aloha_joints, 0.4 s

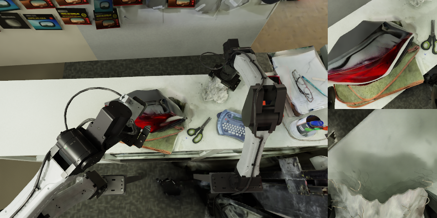R joints 1 133 105 -61 -2 39, 447 -263 25, 2 4 -100, -61 -79 -4, 87. L joints -44 64 75 -65 -6 -7, 207 102 282, 49 -34 -80, -57 -82 -1, 98. Camera 45 4 890, 31 1 -95, -2 -100 -1
[-0.773, 1.110, 1.305, -1.136, -0.098, -0.127, 1.00, 0.024, 2.315, 1.828, -1.068, -0.035, 0.680, 0.89]

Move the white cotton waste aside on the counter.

[-0.773, 1.110, 1.305, -1.136, -0.098, -0.127, 1.00, 0.023, 2.276, 1.872, -1.139, -0.028, 0.679, 0.80]
